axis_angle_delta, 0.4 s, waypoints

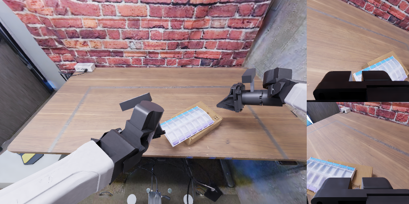R 471 -265 137, 52 70 -49, 74 -66 -15, 0. L 360 16 139, 81 -18 -55, 6 -92 39, 0. Camera 109 21 544, 69 2 -73, 2 -100 -2

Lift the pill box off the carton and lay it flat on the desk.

right position: -0.9 0.5 -2.1; rotation: 0.31 0.95 0.08 4.7
left position: -0.6 0.2 -2.5; rotation: 0.57 0.81 0.17 3.1
